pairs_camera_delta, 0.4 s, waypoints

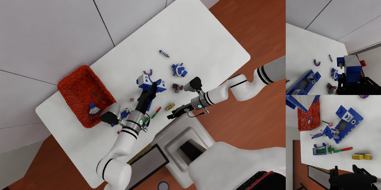R 152 100 727, -58 41 70, 60 -38 71, 47. L 33 -30 574, 36 -74 57, 58 -30 -75, 36. Camera 825, 0 -9 -100

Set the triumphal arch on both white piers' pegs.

R: position x=+1 y=+1 z=+0 rotation rx=-0.1 ry=+0.1 rz=+0.0 grip=+1 | L: position x=-6 y=+7 z=+18 rotation rx=-12.4 ry=+13.1 rz=-15.7 grip=-36
